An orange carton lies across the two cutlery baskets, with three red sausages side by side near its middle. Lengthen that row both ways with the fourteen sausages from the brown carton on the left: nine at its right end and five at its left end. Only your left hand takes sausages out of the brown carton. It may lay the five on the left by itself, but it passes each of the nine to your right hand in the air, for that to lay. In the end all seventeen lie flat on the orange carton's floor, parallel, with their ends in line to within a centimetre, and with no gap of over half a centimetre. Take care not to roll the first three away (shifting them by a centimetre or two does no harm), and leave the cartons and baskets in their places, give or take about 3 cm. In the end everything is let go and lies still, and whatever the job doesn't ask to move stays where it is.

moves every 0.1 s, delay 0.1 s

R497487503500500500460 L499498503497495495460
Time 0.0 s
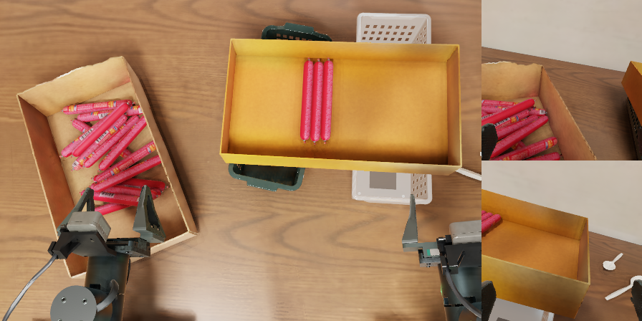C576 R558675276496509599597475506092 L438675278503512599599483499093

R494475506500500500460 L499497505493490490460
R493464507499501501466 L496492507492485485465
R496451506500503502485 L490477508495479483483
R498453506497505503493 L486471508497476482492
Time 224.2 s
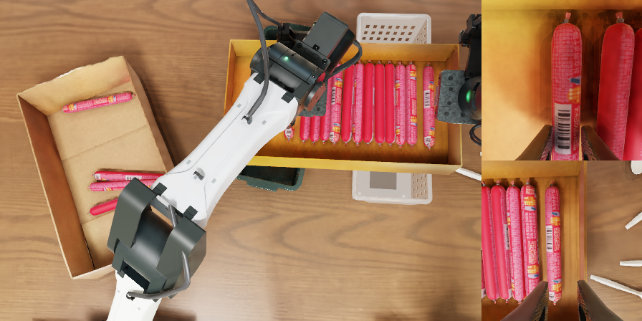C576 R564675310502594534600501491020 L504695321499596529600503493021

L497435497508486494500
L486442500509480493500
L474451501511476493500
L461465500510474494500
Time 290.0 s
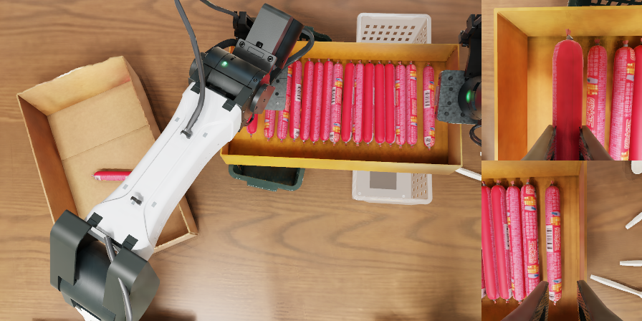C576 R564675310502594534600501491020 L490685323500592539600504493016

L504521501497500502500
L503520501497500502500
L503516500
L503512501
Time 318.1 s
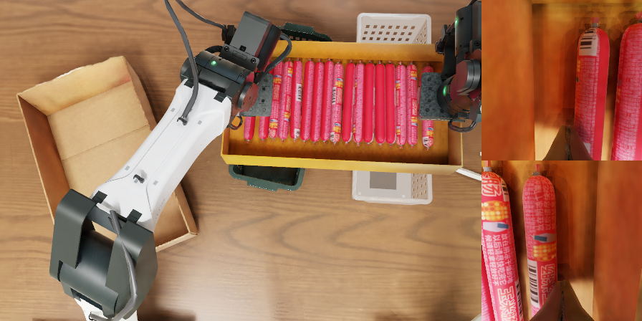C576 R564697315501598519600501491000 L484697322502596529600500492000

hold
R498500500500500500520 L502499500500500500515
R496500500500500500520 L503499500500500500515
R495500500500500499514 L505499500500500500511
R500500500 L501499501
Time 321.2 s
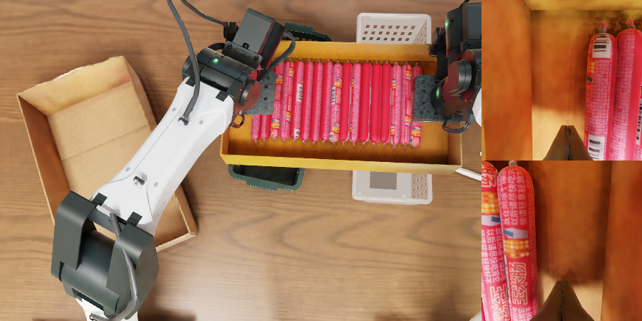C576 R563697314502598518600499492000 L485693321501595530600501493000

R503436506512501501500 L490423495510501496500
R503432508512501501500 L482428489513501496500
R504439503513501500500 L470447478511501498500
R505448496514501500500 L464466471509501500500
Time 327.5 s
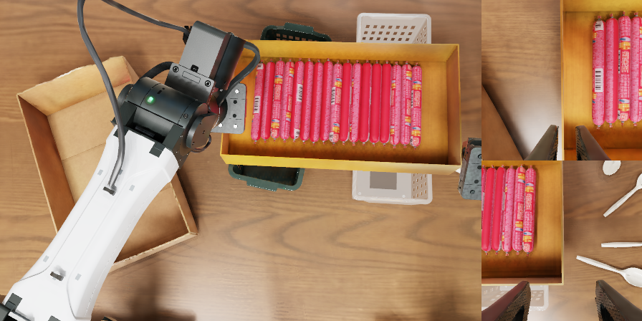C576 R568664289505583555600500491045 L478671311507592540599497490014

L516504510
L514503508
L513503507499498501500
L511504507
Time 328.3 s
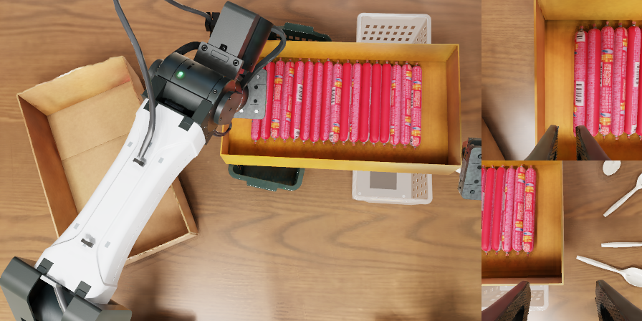C576 R568664289505583555600500491045 L484672315507593537600496491014

L506503503
L506503502
L506502502
L505503502
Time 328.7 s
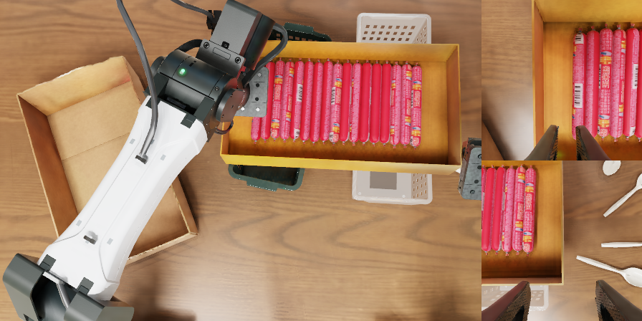C576 R568664289505583555600500491045 L485672315507593537600496491014

L503503501
L501502501
hold
hold
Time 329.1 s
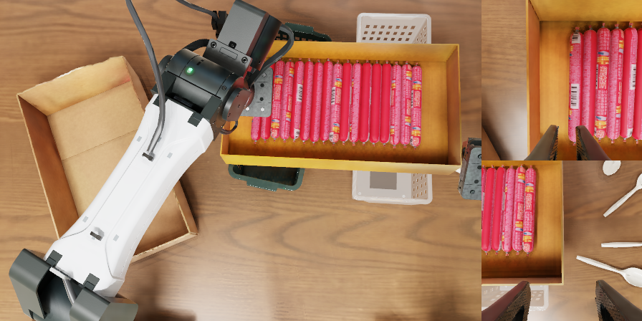C576 R568664289505583555600500491045 L486673315506593536600497492014

hold
hold
hold
L507509510501500499500
L513518520503500498500
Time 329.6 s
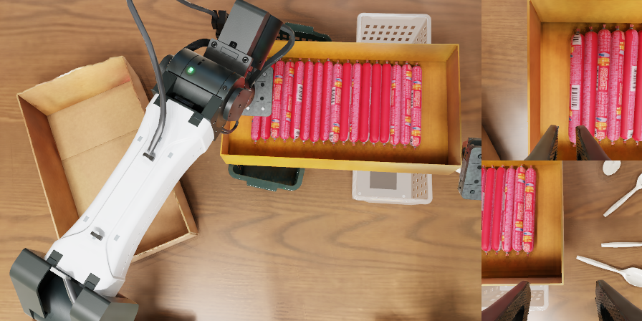C576 R568664289505583555600500491045 L486673316506593537600497492014

L516524524503500498500
L510530513498500501500
L504529505496500502500
L502525503496500502500
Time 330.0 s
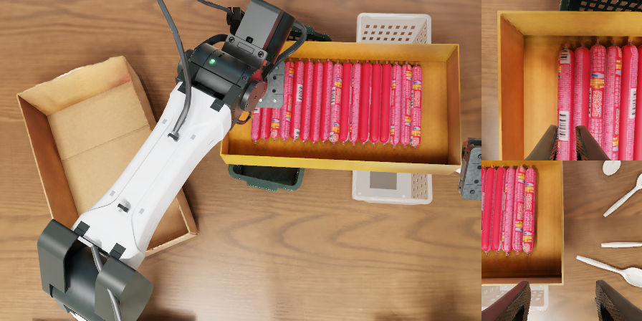C576 R568664289505583555600500491045 L490682321506593537600497492014

L500521502496500502500
L500515501497500502500
L500513501
L500509501499500501500
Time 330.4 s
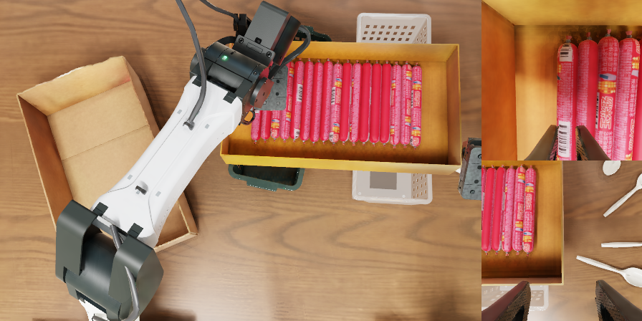C576 R568664289505583555600500491045 L490688322503594533600499492014

L500510500498500501500
L500510499
L500510500
L500508500499500501500
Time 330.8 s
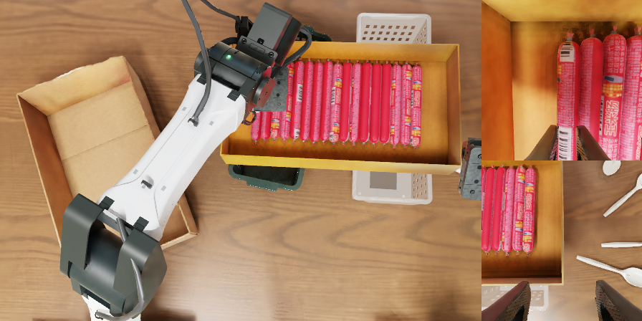C576 R568664289505583555600500491045 L490691322502595531600500493014

L500509499498500501500
L500511500
L500508500
L500504500
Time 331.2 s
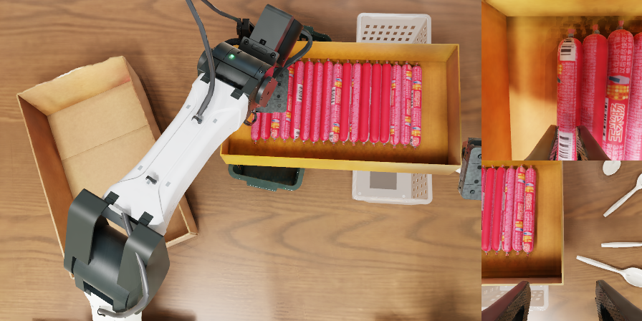C576 R568664289505583555600500491045 L490693322501596529600501493014

L500503500
L500502500
L500502500
L500502500
L500502499
L500503499
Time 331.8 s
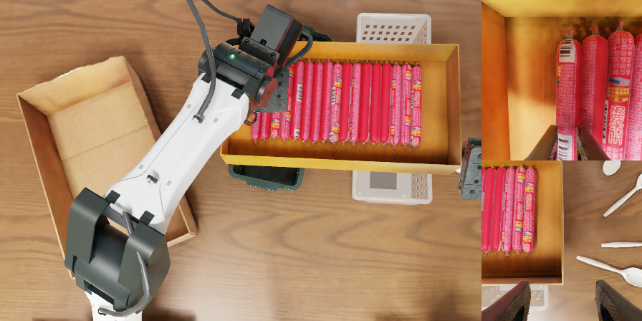C576 R568664289505583555600500491045 L490693322501595530600501493014

L499503498
L499503498
L499503498
L499503498
L499503498
L499503498
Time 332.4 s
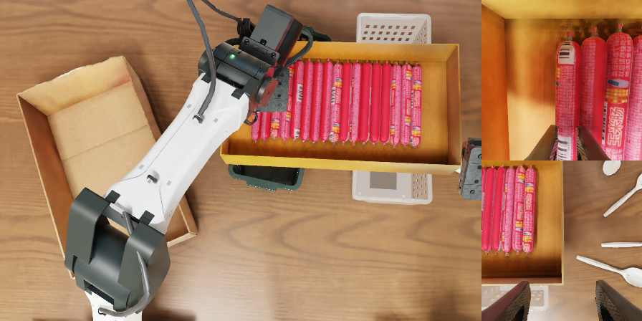C576 R568664289505583555600500491045 L490694322501595530600501493014

L500502499
L500501499
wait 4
L499501500499500500508
L497502500499500500508
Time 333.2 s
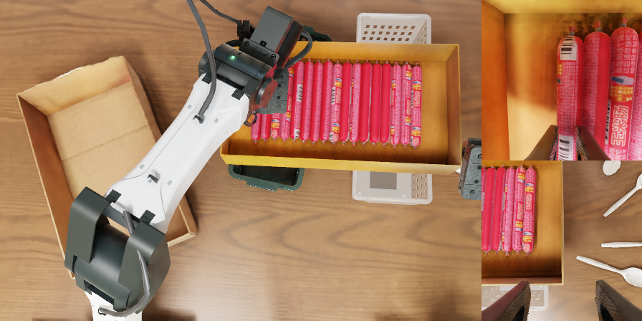C576 R568664289505583555600500491045 L490694322501596529600501493016

L496503500498500501500
L494505500
L493505500
L492506500497500501500
L490507500496500502500
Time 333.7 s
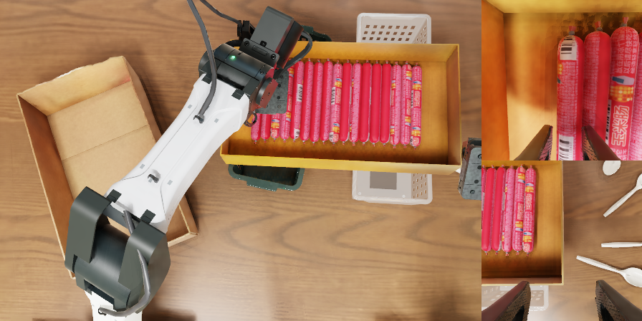C576 R568664289505583555600500491045 L490694322501596529600501493021

L489508500496501502500
L491507500496501501500
L494504500
L495503500
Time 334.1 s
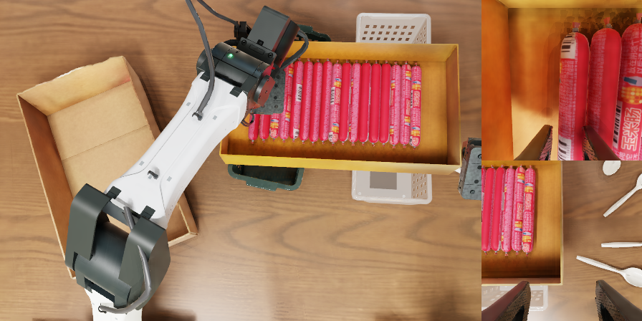C576 R568664289505583555600500491045 L489696322500596527600502493021

L495503500
L495503500
L495503500
L495503501
L496502502
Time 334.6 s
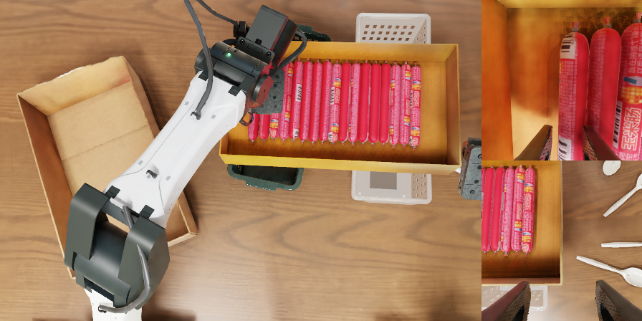C576 R568664289505583555600500491045 L489696322501596527600501493021

L496502501
L496502501
L496502501
L497502501
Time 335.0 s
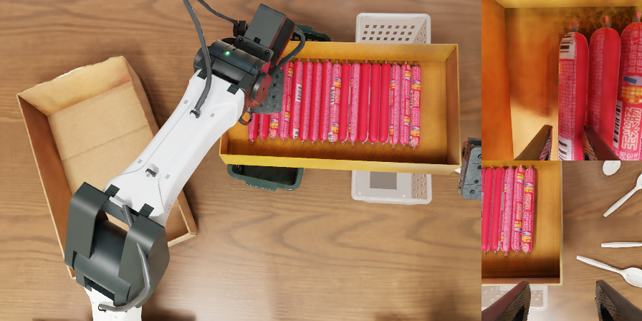C576 R568664289505583555600500491045 L489696322502597526600501492022

L497501501
L497501501
L497501501501499502489
L497501501501499502489
L497501501500499502494
L497502500
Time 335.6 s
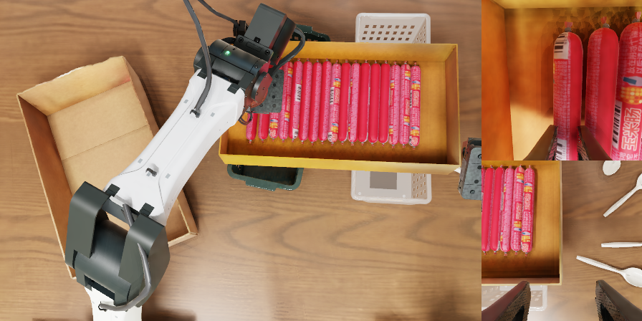C576 R568664289505583555600500491045 L488696322501597526600501492015

L497501501
L497501501
L497501501501499501506
L498501501
L497501500
L497501499
L497500501
L497499502501499501500
L497499504502499500500
L497499506503499500500
L497499505
L497499505
L497499505
L497499505
L497499505
L497499505
L497499505
L497499505
L497498505
L497496505503499500500
L497495505503499500500
L497494505503499500500
L497494505503499500500
L497494505503499500500
L497494505503499500500
L497494505503499500500
L497494505503499500500
L497494505503499500500
L497494505503499500500
L497494505503499500500
L497493505504499500500
L498491505504499500500
L497490505504499500500
L497488505505499499500
L497488505505499499500
L497489505504499499500
L497489505504499499500
L497488505505499499500
L498489505505499499500
L498489505504499500500
L497489504504499500500
L498489505505499499500
L498487505505499499500
L497486504504499500500
L498484504504499500500
L498483505505499499500
L498483506505499499500
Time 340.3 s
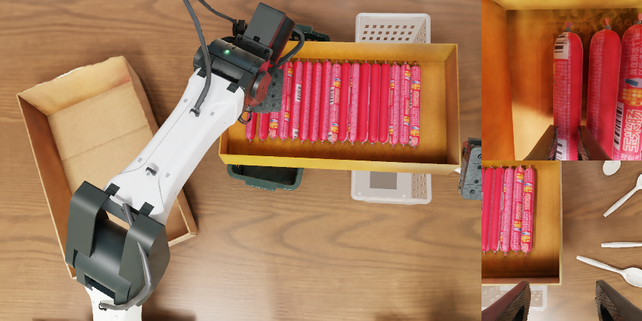C576 R568664289505583555600500491045 L488696322501597526600501492015

L500483504504500499500
L501483503504500499500
L504483504505501498500
L505483504505501498500
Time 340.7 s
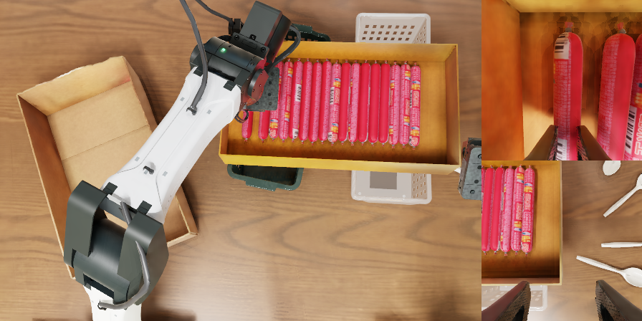C576 R568664289505583555600500491045 L486696323500597526600502493014

L505484503504501498500
L505484503504501498500
L505484503504501497500
L506485502504501497500
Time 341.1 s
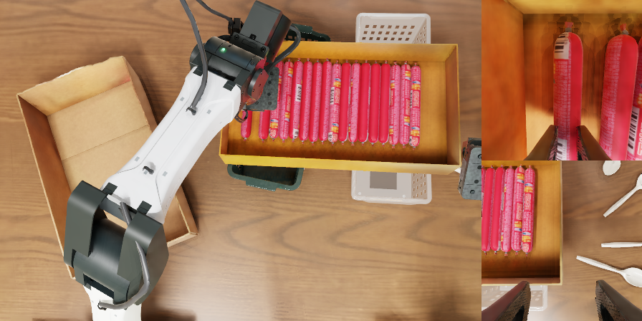C576 R568664289505583555600500491045 L486695323499596526600503493014

L506486501503501497500
L505487501503501497500
L505490501503500498500
L504495500
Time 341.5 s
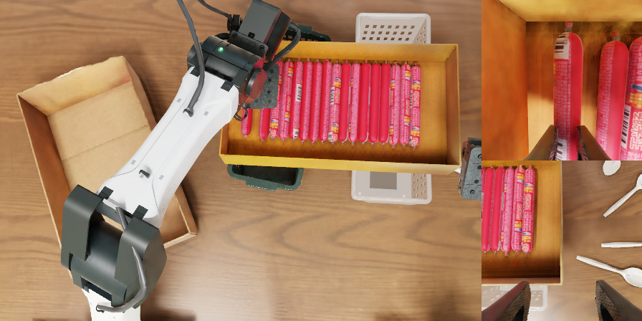C576 R568664289505583555600500491045 L486693323500596529600502493014

L503499500
L502502500
L502502500
L502502499
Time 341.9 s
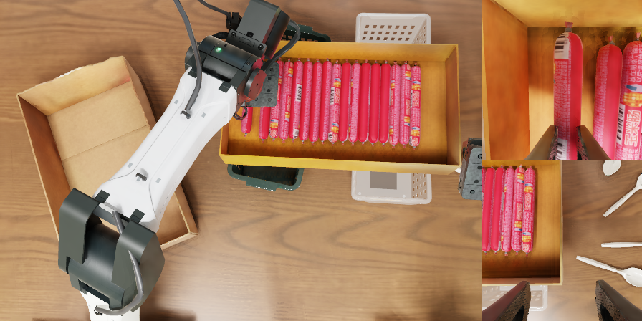C576 R568664289505583555600500491045 L487691324501595530600501493014

L501502499
L501502499
L501502499
L501502499
L501502499
L501502499
L500502499
L500502499
L501504498499501500500
L503505498
L504507497498501501500
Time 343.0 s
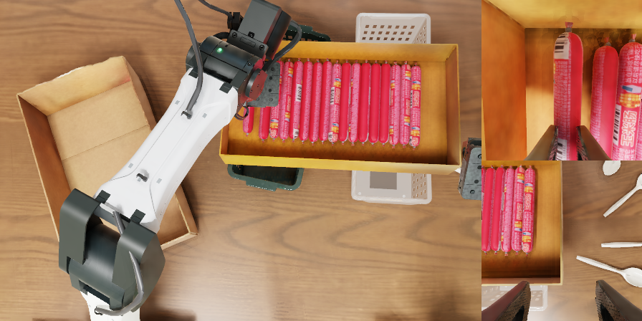C576 R568664289505583555600500491045 L487691324501595530600501493014

L504509496497502501500
L503511496497501501500
L501513497497501502500
L500515497496501502500
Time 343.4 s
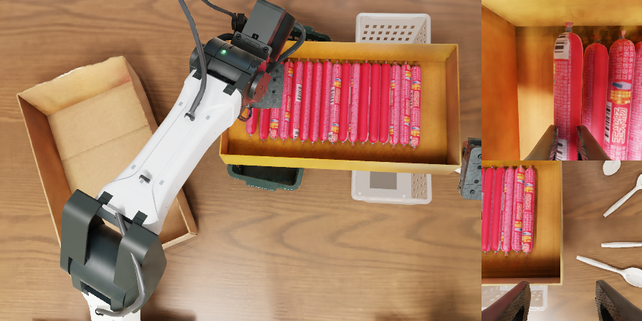C576 R568664289505583555600500491045 L489691323502595530600500492014

L499518498496502502500
L499518498496501502500
L498518498496501503500
L498518497496501503500
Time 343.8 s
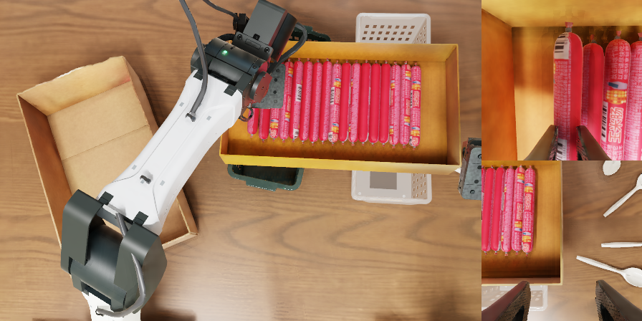C576 R568664289505583555600500491045 L489691323503595530600500491014

L498518497496501503500
L498518497496501503500
L497518497496501503500
L497516498496501503500
L498512498497501502500
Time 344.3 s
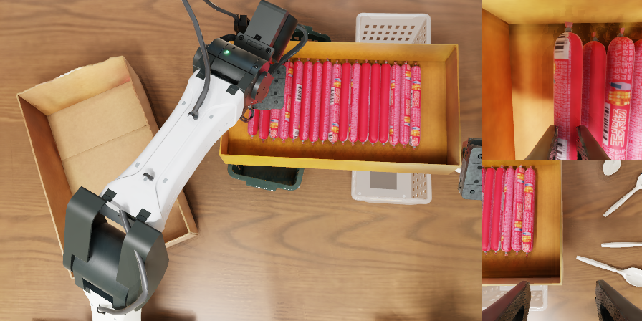C576 R568664289505583555600500491045 L489693323502596529600500491014

L498507498
L498502499
L498501499
L498501499
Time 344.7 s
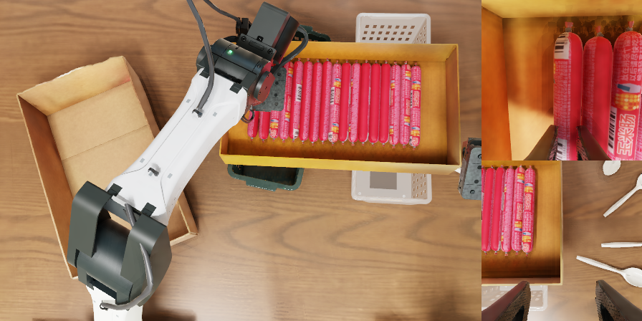C576 R568664289505583555600500491045 L489695323501596527600501491014

L498501499
L498501499
L498501499
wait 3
L500500499499500500514
L500500499499500500506
